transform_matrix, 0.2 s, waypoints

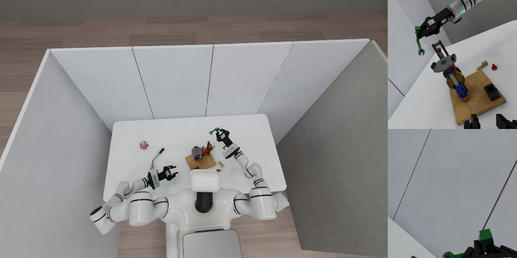R 484 -146 227, 87 48 -10, 47 -76 45, 10. L 268 135 108, 46 -78 -43, -85 -26 -46, 32. Camera -120 43 1356, 48 -3 -88, -4 -100 1
right matrix: -0.137 0.466 0.874 0.484 0.436 -0.764 0.475 -0.146 0.890 0.446 -0.098 0.227; gripper: 0.010
left matrix: -0.247 -0.851 0.463 0.268 -0.576 -0.255 -0.777 0.135 0.779 -0.458 -0.428 0.108; gripper: 0.032

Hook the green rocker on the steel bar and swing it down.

right matrix: -0.273 0.454 0.848 0.471 0.494 -0.690 0.529 -0.144 0.825 0.564 -0.036 0.251; gripper: 0.000
left matrix: -0.247 -0.851 0.463 0.268 -0.576 -0.255 -0.777 0.135 0.779 -0.458 -0.427 0.108
